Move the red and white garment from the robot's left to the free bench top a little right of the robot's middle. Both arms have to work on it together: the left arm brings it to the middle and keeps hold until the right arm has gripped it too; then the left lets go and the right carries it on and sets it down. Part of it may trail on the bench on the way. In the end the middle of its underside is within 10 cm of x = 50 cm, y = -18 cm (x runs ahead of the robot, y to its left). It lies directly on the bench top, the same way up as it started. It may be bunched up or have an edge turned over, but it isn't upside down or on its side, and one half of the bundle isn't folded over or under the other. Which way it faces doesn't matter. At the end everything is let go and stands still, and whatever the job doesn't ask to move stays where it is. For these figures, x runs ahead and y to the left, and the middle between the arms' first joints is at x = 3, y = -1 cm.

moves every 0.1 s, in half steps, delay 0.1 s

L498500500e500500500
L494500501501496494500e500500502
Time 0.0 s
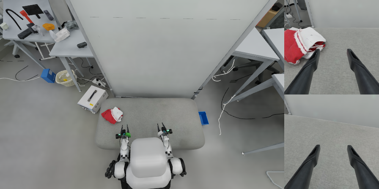C563 R538781319479520596598497522041e548761237 L454778315491518598600505508041e460760232

L487502504502492488500e497500506
L481502507500490484500e497500510
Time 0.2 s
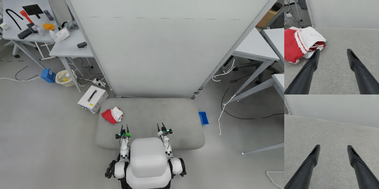C563 R538781319479520596598497522041e548761237 L453778315490517598599501510041e460760232

L475502508501486480500e494500511
L468504510501482476500e494498513
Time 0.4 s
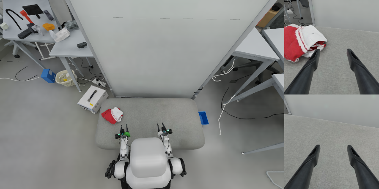C563 R538781319479520596598497522041e548761237 L450778316486518597599493515041e459760233

L464506511502480472500e494498515
L460506510503478468500e493498517
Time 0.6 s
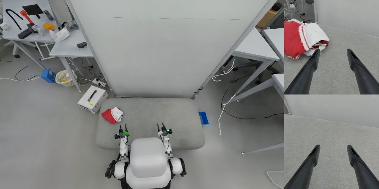C563 R538781319479520596598497522041e548761237 L447779317481519596596483522041e459760235

L458508510501476464500e491498519
L456510508501474462500e491496519
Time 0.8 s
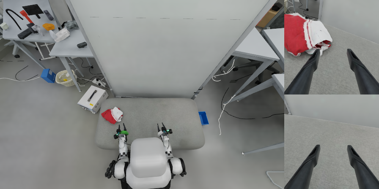C563 R538781319479520596598497522041e548761237 L443780318476522595590470530041e458760237

L456512508502472460500e491496521
L456516508500472458500e491496523
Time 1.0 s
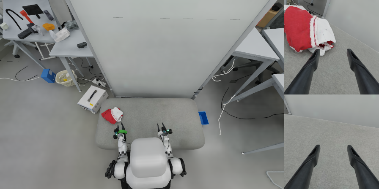C563 R538781319479520596598497522041e548761237 L438781318470525592581457539041e457760239

L457518506500472456500e491494523
L459520504498470455500e491494523
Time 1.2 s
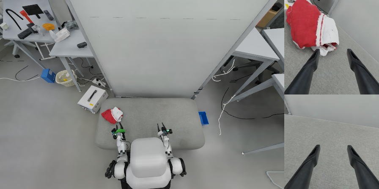C563 R538781319479520596598497522041e548761237 L434783319465531589569444546041e456759241

L463520503498470455500e491494523
L469520504501472454500e491492523
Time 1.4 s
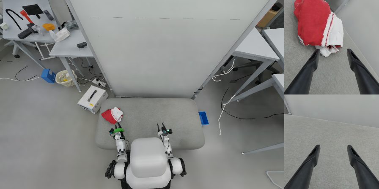C563 R538781319479520596598497522041e548761237 L430785319462538584553434554041e455758243

L473520502499474453500e491492521
L477520503498476455500e491492521
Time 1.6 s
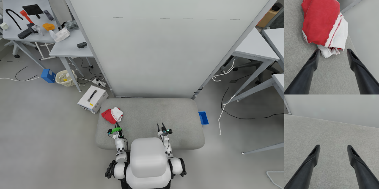C563 R538781319479520596598497522041e548761237 L428788320461545580535426558041e454758245

L483518504500476458500e493492519
L488516502500478460500e493492519
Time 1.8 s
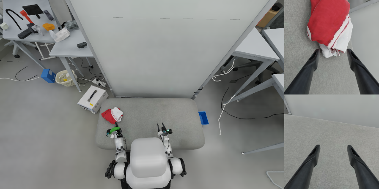C563 R538781319479520596598497522041e548761237 L426790320462551577517422560041e453757247

L492514503499482462500e493492517
L495514503499484464500e494492515
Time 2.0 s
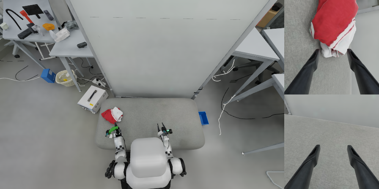C563 R538781319479520596598497522041e548761237 L425791320465557574502421561041e453756249

L499510504499486467500e494494513
L500508502500488474500e494494511
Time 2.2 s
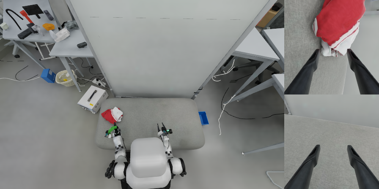C563 R538781319479520596598497522041e548761237 L426793321468561572488422561041e452756251

L500506502501490480500e495496507
L498504502500494486500e497496508
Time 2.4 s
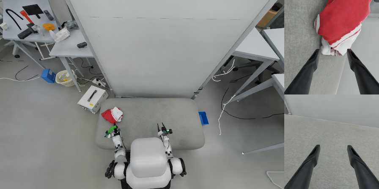C563 R538781319479520596598497522041e548761237 L426793321471563572480423560041e452755251

L498502502499496492500e497498506
Le500498502
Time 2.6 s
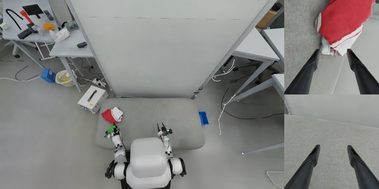C563 R538781319479520596598497522041e548761237 L426794321472564571477423560041e452755252

hold
hold
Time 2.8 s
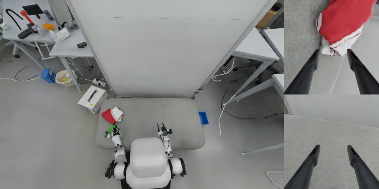C563 R538781319479520596598497522041e548761237 L425793321472564571476424560041e452755252

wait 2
L502502502e500498502
L501506506500502498500e497496510
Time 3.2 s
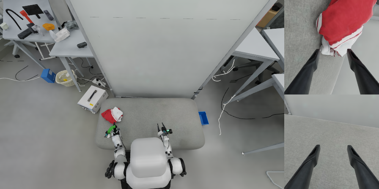C563 R538781319479520596598497522041e548761237 L426794321472565571476424560041e452754252

L502510512e495490518
L500512516e494484525
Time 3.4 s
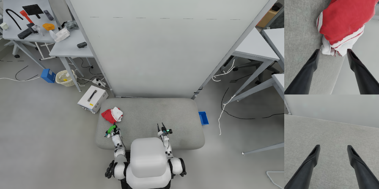C563 R538781319479520596598497522041e548761237 L426795322473565571476424560041e451754254

L499514518500502500500e491480531
L495512518e491474535
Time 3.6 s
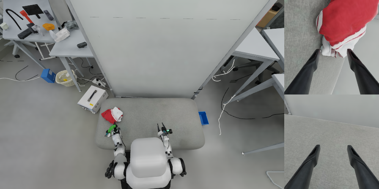C563 R538781319479520596598497522041e548761237 L426797324473565571476424560041e451752257

L492510513e491472535
L491506509e491472533
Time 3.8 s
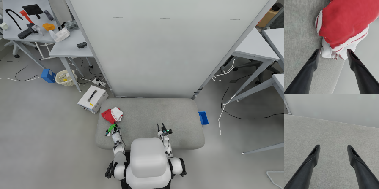C563 R538781319479520596598497522041e548761237 L425798325474565571476424561041e450749260

L489504505500498500500e492472529
L488502502500496502500e494474527
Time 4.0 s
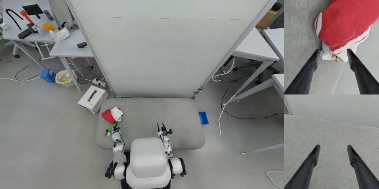C563 R538781319479520596598497522041e548761237 L424799326473565571476424560041e449746264

L490500501e495478521
L494498501e497488510
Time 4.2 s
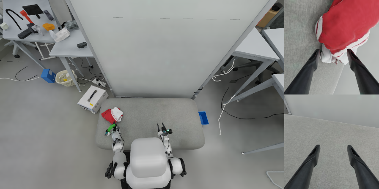C563 R538781319479520596598497522041e548761237 L423799326472565571476424560041e448744265

L496498499e497494504
hold
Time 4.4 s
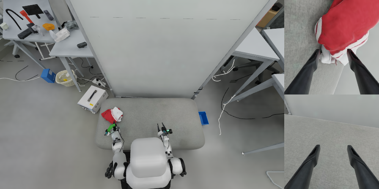C563 R538781319479520596598497522041e548761237 L423799326472565571476424560041e448744266

hold
hold
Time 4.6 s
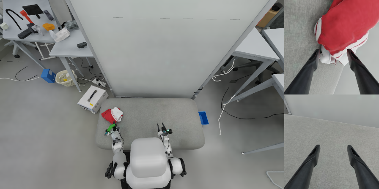C563 R538781319479520596598497522041e548761237 L423799326472565571476424560041e448744266

hold
L498500500500500500495
L500500500500500500495
L500500500500500500490
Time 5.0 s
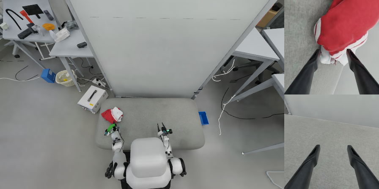C563 R538781319479520596598497522041e548761237 L423799326472565571476424560037e448744266

L500500500500500500490
L500500500500500500490
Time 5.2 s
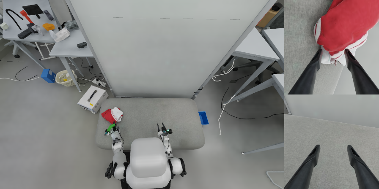C563 R538781319479520596598497522041e548761237 L423799326472565571476424560030e448744266

L500500500500500500490
L500500500500500500490
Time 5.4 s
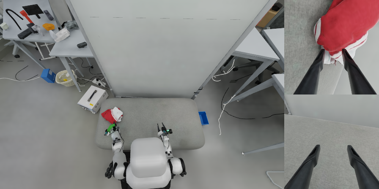C563 R538781319479520596598497522041e548761237 L423799326472565571476424560023e448744266

L500500500500500500490
L500500500500500500491
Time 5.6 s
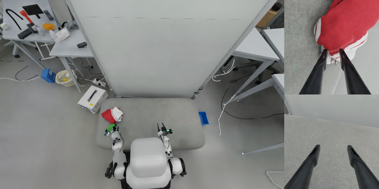C563 R538781319479520596598497522041e548761237 L423799326472565571476424560016e448744266

L500500500500500500493
L500500500500500500494
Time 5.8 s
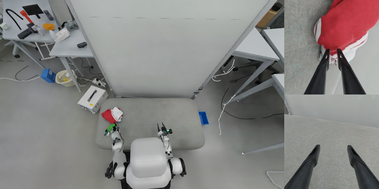C563 R538781319479520596598497522041e548761237 L423799326472565571476424560010e448744266

L500500500500500500495
L500500500500500500495
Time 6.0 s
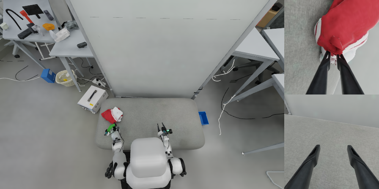C563 R538781319479520596598497522041e548761237 L423799326472565571476424560010e448744266

L500500500500500500495
L501500496500500500505
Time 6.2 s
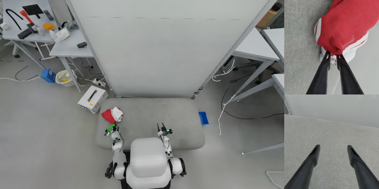C563 R538781319479520596598497522041e548761237 L423799326472565571476424560010e448744266

L503498494
L503500490e505532464
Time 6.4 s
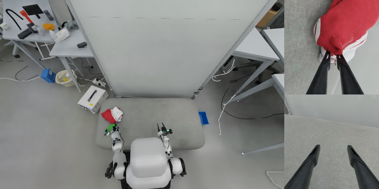C563 R538781319479520596598497522041e548761237 L423798325472565571476424560010e448746263

L505502491
L505502491
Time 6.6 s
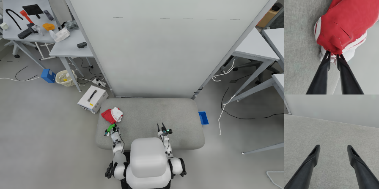C563 R538781319479520596598497522041e548761237 L423798325472565571476424560010e449749261

L505502493
L505502493
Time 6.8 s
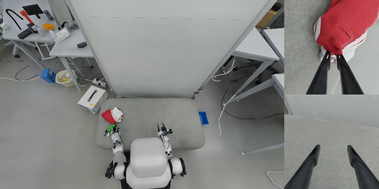C563 R538781319479520596598497522041e548761237 L423798324472565571476424560010e449750259

L505500493
L505502493
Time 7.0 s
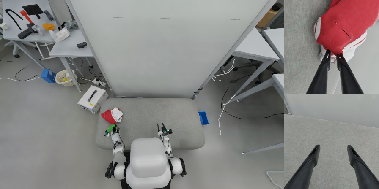C563 R538781319479520596598497522041e548761237 L423798323472565571476424560010e449751258

L505502493
L505500493
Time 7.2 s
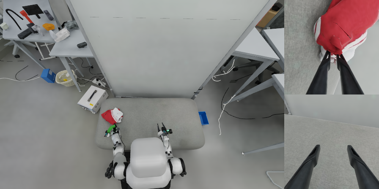C563 R538781319479520596598497522041e548761237 L424798323472565571476424560010e449751257

L505500493
L505500493
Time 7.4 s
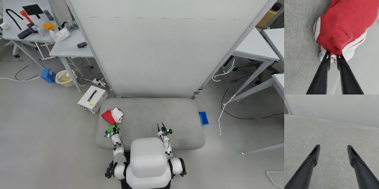C563 R538781319479520596598497522041e548761237 L424798322472565571476424560010e449752256

L505502495
L503502496
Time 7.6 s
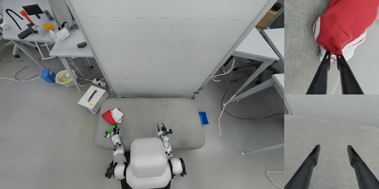C563 R538781319479520596598497522041e548761237 L424798322472565571476424560010e450753255

hold
hold
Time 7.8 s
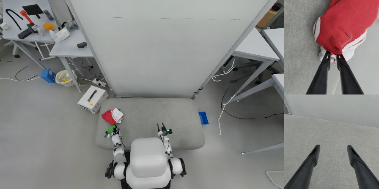C563 R538781319479520596598497522041e548761237 L424797322472565571476424560010e450753255

hold
L506494501500498500490
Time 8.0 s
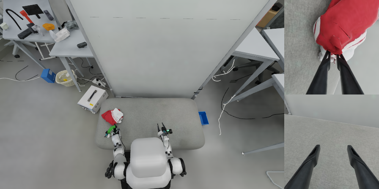C563 R538781319479520596598497522041e548761237 L424798321472565571476424560010e450753255

L510486501
L510482501
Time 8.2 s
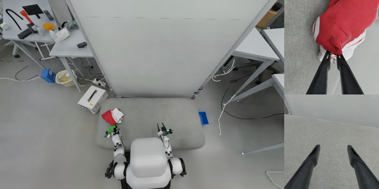C563 R538781319479520596598497522041e548761237 L425796322471565571476424560010e450753254

L510482499
L506488501
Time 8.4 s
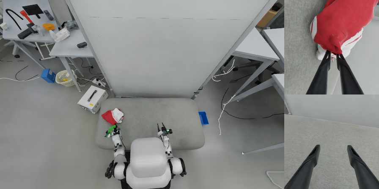C563 R538781319479520596598497522041e548761237 L426794322471565571476424560010e451754253

L504498501
hold
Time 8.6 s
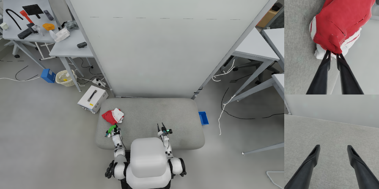C563 R538781319479520596598497522041e548761237 L426794322471565571476424560010e451754253

hold
L510500503500504500492e500500500
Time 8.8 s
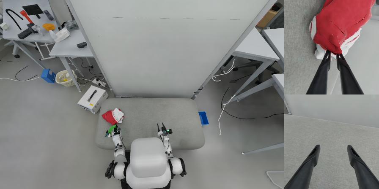C563 R538781319479520596598497522041e548761237 L426794322471565571476424560010e451754253

L534496513500516500492e504500501
L567494524502530500492e508500503
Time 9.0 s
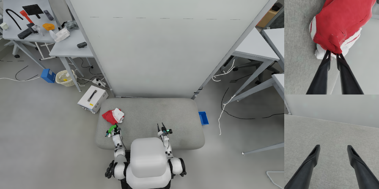C563 R538781319479520596598497522041e548761237 L429794323475565572479424561010e452754253

L601492529502542500492e512502504
L626490526504552501492e516502504
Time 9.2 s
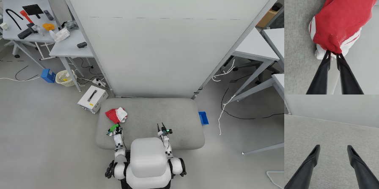C563 R538781319479520596598497522041e548761237 L439793325485565575488424563009e453755253

L643492519504558501492e518502505
L651494506502560502492e518502505
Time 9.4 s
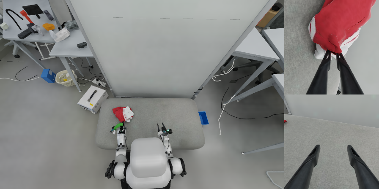C563 R538781319479520596598497522041e548761237 L454792327501564577501423564009e454755253

L649494491500560500492e518502503
L639496478500556500492e516502500
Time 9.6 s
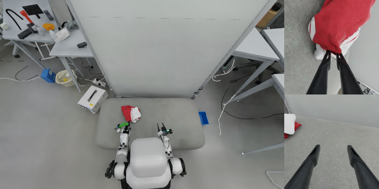C563 R538781319479520596598497522041e548761237 L469792327518564575515423562009e456755253

L617498472500548500492e512502500
L589500472498536500492e510500501
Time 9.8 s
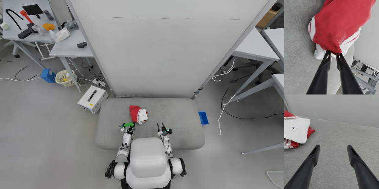C563 R538781319479520596598497522041e548761237 L482792324531564571526423558009e457755253

L553498481498522500492e506500501
L523498493500510498492e502500500
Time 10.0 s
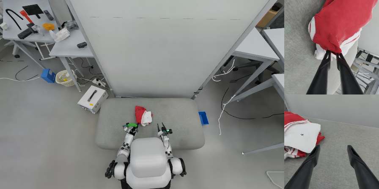C563 R538781319479520596598497522041e548761237 L488792321537565567531424557009e458755253

L506498501
hold
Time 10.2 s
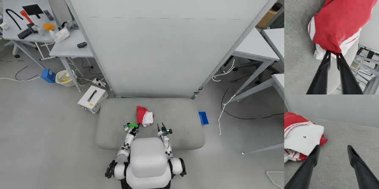C563 R538781319479520596598497522041e548761237 L488792322538564567531423556009e458755254

hold
hold
